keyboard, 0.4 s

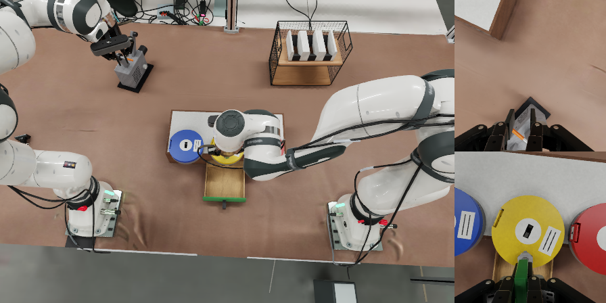R 8 917 391, 1 98 18, 100 -2 9, 14. L -394 819 736, 0 100 -1, -92 0 -39, 26. Camera 1116, 1 92 40, 100 -1 0

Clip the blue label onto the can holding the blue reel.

R> a9 f28 s31 i12 q10 l4 x13 L> x1
